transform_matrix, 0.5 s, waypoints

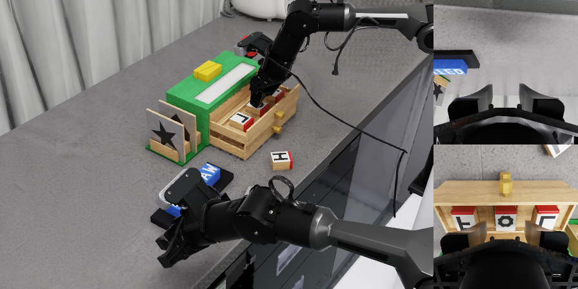R 385 -121 107, 31 4 -95, -6 100 2, 57. L 256 325 117, 74 6 -67, -8 100 0, 40. Camera -188 752 806, 49 -60 -63, -78 -63 0
right matrix: -0.948 -0.060 0.313 0.385 -0.050 0.998 0.040 -0.121 -0.314 0.023 -0.949 0.107; gripper: 0.057
left matrix: -0.663 -0.077 0.745 0.256 -0.052 0.997 0.057 0.325 -0.747 -0.001 -0.665 0.117; gripper: 0.040

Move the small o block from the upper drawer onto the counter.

right matrix: -0.963 -0.050 0.264 0.391 -0.048 0.999 0.015 -0.119 -0.264 0.002 -0.964 0.079
left gripper: 0.041
